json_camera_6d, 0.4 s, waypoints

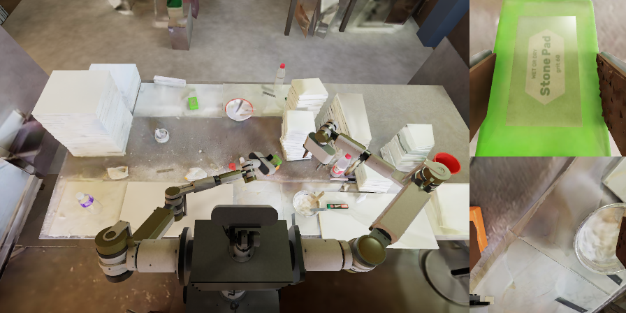R 396 26 1323, -3 52 86, 63 68 -39, 83. L 214 36 1488, 54 0 84, 62 68 -39, 53. Camera 1368, 3 -52 -85
{"right": {"position": [0.396, 0.026, 1.323], "rotation": [0.780, -0.524, 0.342, 0.626, 0.676, -0.390], "gripper": 0.083}, "left": {"position": [0.214, 0.036, 1.488], "rotation": [0.576, -0.730, -0.368, 0.617, 0.684, -0.390], "gripper": 0.053}}

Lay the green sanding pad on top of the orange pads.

{"right": {"position": [0.396, 0.025, 1.323], "rotation": [0.780, -0.524, 0.341, 0.625, 0.676, -0.390], "gripper": 0.082}, "left": {"position": [0.214, 0.037, 1.490], "rotation": [0.577, -0.728, -0.370, 0.615, 0.686, -0.390], "gripper": 0.084}}
